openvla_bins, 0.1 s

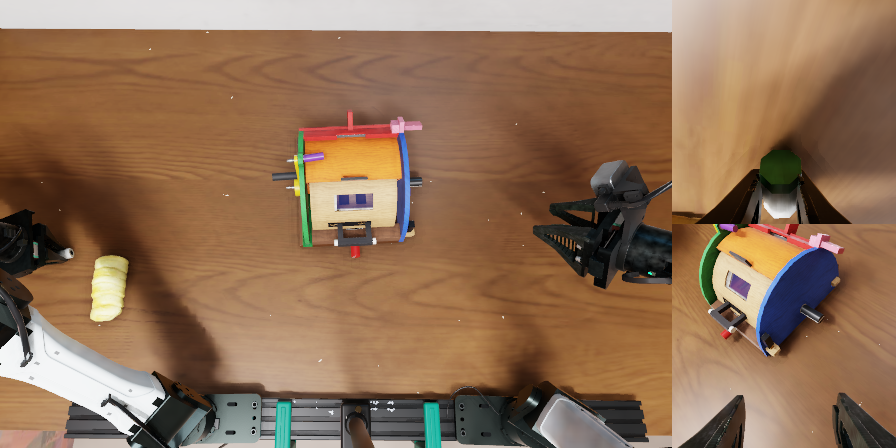R 280 -2 585, -69 -30 66, 67 -61 42, 41. L -489 53 794, 25 25 94, -26 -91 31, 16. Camera 786, 0 -32 -95

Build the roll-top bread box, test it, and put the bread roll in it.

128 128 128 128 128 128 116 128 127 125 128 128 128 17
